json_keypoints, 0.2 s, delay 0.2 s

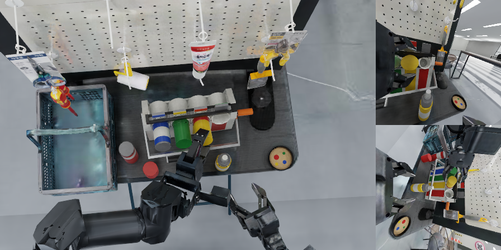R 420 -153 119, 85 39 -35, 42 -91 0, 63. L 558 -48 207, 83 -44 -36, -42 -6 -91, 64. Camera 280 4 1603, 22 -1 -97, -4 -100 0
{"right": {"points": [318.3, -199.4, 160.6, 403.3, -115.0, 118.6, 437.7, -190.0, 118.4]}, "left": {"points": [459.0, 4.2, 249.8, 540.6, -50.5, 169.2, 575.8, -45.7, 244.9]}}

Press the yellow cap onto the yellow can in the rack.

{"right": {"points": [318.4, -199.3, 160.9, 403.2, -114.5, 118.8, 438.0, -190.4, 118.7]}, "left": {"points": [472.0, 5.9, 242.6, 562.9, -46.8, 180.8, 580.5, -44.7, 219.5]}}
